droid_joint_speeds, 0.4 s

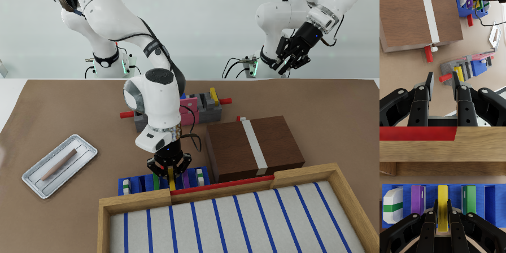R joints 18 31 10 -91 -20 142 32, 695 -65 106, 35 5 -93, 15 -99 1, 17. L joints -2 -57 1 -165 -46 125 21, 354 300 255, 37 -59 -72, -8 -79 60, 30. Camera 1060 -13 860, -60 1 -80, 1 100 0

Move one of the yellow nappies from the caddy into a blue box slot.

[0.00, 0.00, 0.00, 0.01, 0.01, -0.02, 0.00, 0.68, 0.00, 0.00, 0.00, 0.00, 0.00, 0.00, 0.00, 0.65]
